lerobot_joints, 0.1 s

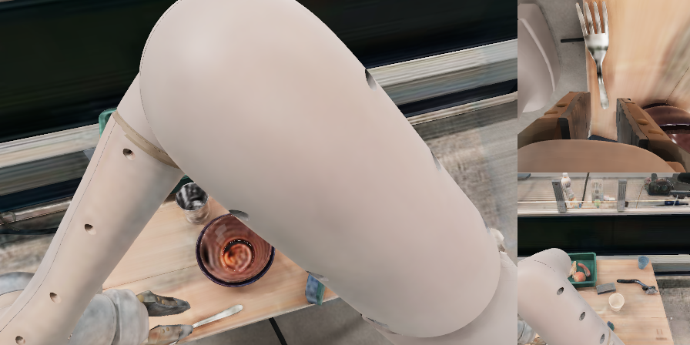R joints 52 46 46 95 -30 88 -158, 349 254 69, 0 -53 -85, 100 0 0, 27. Camera 188 164 736, 53 -18 -83, -32 -95 0
{"j1.pos": 52.3, "j2.pos": 46.3, "j3.pos": 46.0, "j4.pos": 95.1, "j5.pos": -29.6, "j6.pos": 87.6, "j7.pos": -158.2, "grip.pos": 17}

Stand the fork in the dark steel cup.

{"j1.pos": 56.0, "j2.pos": 46.4, "j3.pos": 43.6, "j4.pos": 95.5, "j5.pos": -28.7, "j6.pos": 87.3, "j7.pos": -159.3, "grip.pos": 18}
